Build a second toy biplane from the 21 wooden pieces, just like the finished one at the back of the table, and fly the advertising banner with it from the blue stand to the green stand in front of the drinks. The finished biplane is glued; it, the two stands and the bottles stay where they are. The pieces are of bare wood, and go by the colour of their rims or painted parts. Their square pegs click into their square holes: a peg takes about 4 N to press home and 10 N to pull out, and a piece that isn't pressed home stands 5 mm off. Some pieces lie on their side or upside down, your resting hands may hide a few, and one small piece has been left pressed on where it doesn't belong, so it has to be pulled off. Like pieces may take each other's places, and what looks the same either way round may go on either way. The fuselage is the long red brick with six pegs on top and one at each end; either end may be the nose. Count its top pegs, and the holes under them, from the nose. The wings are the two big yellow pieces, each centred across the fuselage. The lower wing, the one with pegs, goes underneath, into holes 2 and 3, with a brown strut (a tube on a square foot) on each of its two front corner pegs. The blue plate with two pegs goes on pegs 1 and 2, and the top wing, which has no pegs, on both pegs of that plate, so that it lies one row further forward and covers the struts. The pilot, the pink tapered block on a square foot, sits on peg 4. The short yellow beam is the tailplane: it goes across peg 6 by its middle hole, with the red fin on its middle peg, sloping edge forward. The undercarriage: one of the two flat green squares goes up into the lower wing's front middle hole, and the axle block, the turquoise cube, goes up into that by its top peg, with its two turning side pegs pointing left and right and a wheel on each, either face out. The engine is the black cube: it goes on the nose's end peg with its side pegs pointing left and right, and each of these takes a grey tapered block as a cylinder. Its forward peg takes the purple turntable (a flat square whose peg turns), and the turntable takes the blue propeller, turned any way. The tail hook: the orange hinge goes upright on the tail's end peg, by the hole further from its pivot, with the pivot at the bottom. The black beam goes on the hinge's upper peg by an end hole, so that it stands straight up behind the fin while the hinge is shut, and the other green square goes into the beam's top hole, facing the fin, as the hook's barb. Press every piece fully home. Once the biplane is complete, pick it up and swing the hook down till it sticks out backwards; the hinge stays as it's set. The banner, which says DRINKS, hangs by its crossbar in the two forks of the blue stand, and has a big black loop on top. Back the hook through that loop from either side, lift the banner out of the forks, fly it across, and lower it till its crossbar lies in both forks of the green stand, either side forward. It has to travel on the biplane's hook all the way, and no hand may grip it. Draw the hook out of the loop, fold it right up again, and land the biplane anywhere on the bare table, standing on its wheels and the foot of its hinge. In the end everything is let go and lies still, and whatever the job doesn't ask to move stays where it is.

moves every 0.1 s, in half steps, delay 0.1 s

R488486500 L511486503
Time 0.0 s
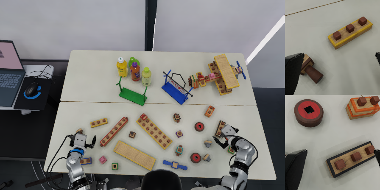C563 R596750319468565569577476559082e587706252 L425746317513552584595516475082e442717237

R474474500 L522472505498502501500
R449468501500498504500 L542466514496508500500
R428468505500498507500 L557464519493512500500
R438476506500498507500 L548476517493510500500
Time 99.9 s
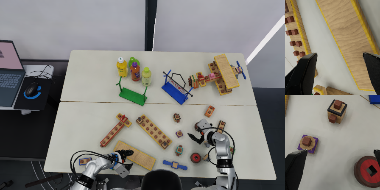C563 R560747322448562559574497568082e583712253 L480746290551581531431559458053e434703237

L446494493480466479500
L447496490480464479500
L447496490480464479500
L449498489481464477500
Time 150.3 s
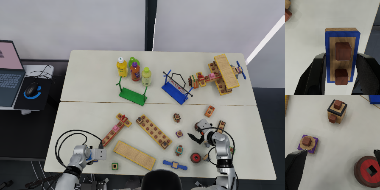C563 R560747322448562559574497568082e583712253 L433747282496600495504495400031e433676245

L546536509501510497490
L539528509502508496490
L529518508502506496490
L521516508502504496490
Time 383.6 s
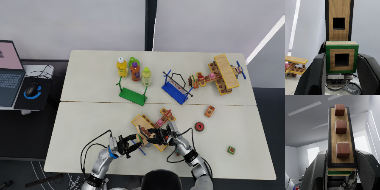C563 R498682295426433495477518596031e562720266 L500689296587459528524485404031e441716240

L501500502
L503498501
L504498502
L504498502
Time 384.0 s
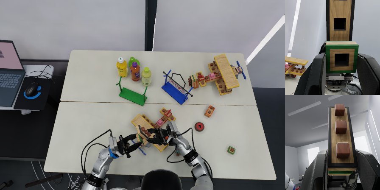C563 R498682295426433495477518596031e562720266 L500689296586459529524485404031e441716240

L504498500
hold
L504500500
L504500500
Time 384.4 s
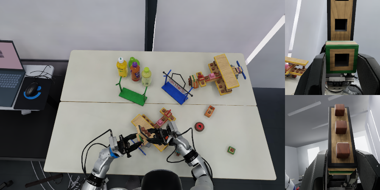C563 R498682295426433495477518596031e562720266 L501688296586459529525485404031e441716240

L504500500
hold
hold
hold
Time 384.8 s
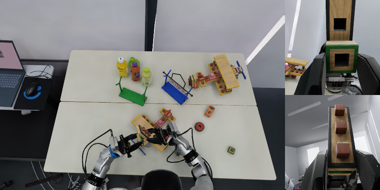C563 R498682295426433495477518596031e562720266 L501688296586458529525485404031e441716240

hold
R499502498 L506498501
R498504497 L508496502
R494506494501496497490 L512496500
R490508492500496496490 L511496498501502502490
R490508492500496496490 L509496499
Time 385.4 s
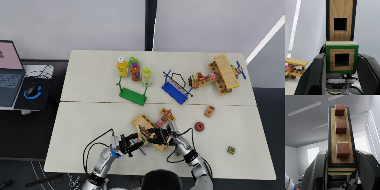C563 R498682295426433495477518596031e562720266 L503688297586459529525485404031e442717241

R491508494498496497490 L509496499
R493508493 L506498499
R493508493498496497490 L506500499
R491508494498496497490 L503500498
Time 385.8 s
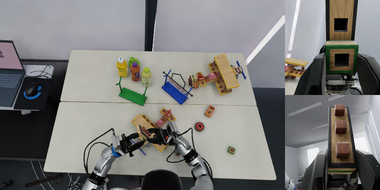C563 R498682295427432495477517596031e562720266 L503688297587459528524485404031e442717242

R491508494498496497490 L503500498
R491508494498496497490 L503500498
R494508494
R495506496 L503500498
R494506494
R496502498 L503498501
R501500502500500500490 L502496503502500499490
L499498503
R500502500
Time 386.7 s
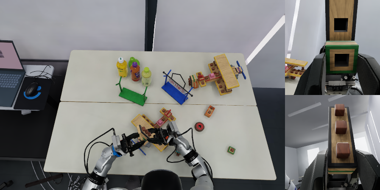C563 R498682295427432495477518596031e563720266 L504687297587459528524486404031e442717243

L496500500
L494500499
L493502500
L491502501
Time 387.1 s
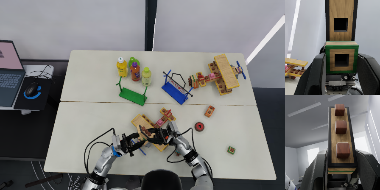C563 R498682295426432495477518596031e563720266 L504688297586459528524485404031e442717243

L491500501
L491500501
L491500501
L488500500
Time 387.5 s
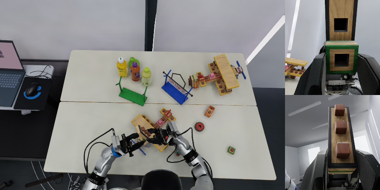C563 R498682295426433495476519595031e563720266 L503688297587459528524485404031e442717242

L488500500
L487500501
R500500500500500500490 L500500500500500500490
hold
